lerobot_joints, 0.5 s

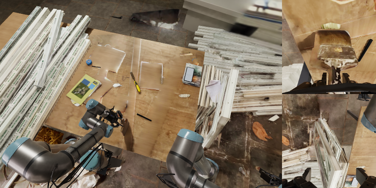R joints -16 -125 103 -59 -63 -108, 197 -595 522, 48 1 -88, -1 100 0, 88. L joints 79 -99 147 -144 -130 81, 304 250 209, -5 -64 -76, 100 -8 1, 35. Camera 60 33 1358, 41 11 -90, 27 -96 0
{"right_j1.pos": -15.7, "right_j2.pos": -125.1, "right_j3.pos": 102.7, "right_j4.pos": -58.9, "right_j5.pos": -62.5, "right_j6.pos": -108.4, "right_grip.pos": 100, "left_j1.pos": 78.6, "left_j2.pos": -98.8, "left_j3.pos": 146.7, "left_j4.pos": -143.8, "left_j5.pos": -129.8, "left_j6.pos": 81.4, "left_grip.pos": 39}

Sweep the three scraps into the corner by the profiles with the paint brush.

{"right_j1.pos": -15.7, "right_j2.pos": -125.1, "right_j3.pos": 102.7, "right_j4.pos": -58.9, "right_j5.pos": -62.5, "right_j6.pos": -108.4, "right_grip.pos": 100, "left_j1.pos": 86.9, "left_j2.pos": -97.8, "left_j3.pos": 143.4, "left_j4.pos": -134.2, "left_j5.pos": -130.6, "left_j6.pos": 92.8, "left_grip.pos": 0}
